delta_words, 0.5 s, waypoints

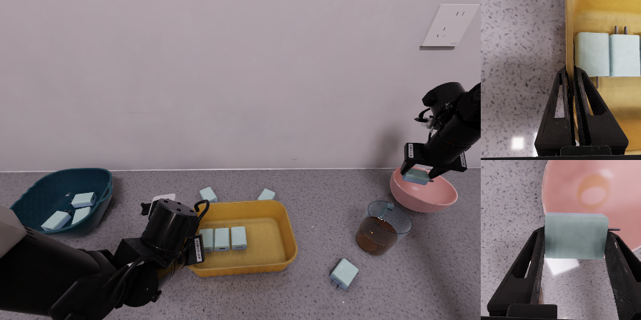R 439 360 389, 17 94 29, 92 -5 -38, 47. L -115 425 239, 7 73 68, 98 -16 8, 7. Camera 489, 0 64 77, 100 0 0

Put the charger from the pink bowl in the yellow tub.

R left 134 up 32 near 36 tipnear 5 ccw 34 tipleft 1 close 45 L right 0 close 5
